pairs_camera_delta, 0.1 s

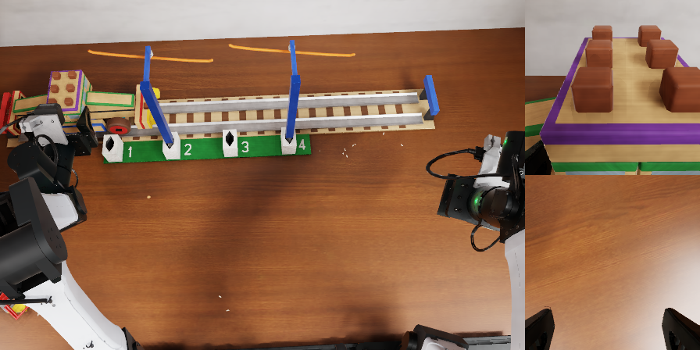R 348 46 744, 12 1 99, 96 27 -11, 68. L -410 -128 915, -7 -86 51, 100 -7 0, 78. Camera 899, 0 -37 -93

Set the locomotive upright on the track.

R: position x=+0 y=+0 z=+0 grip=+1 | L: position x=+5 y=+7 z=-6 rotation rx=+0.6 ry=+2.0 rz=+6.2 grip=+1
